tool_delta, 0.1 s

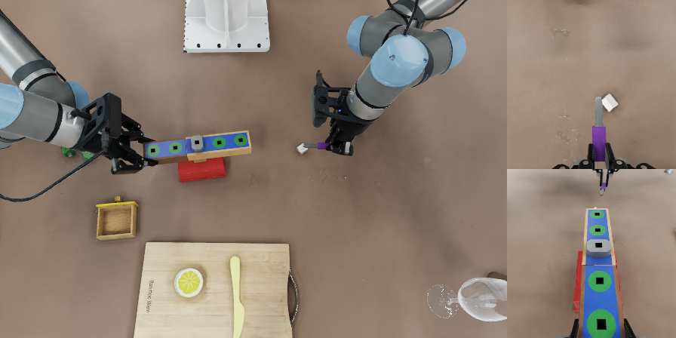R -206 705 340, 64 76 10, 15 0 -99, 49. L 215 721 379, -12 99 1, 3 -1 100, 16. Camera 803, 4 92 39, 100 -4 0

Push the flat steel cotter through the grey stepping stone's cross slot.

R500500500500500500459 L500500487500500500485
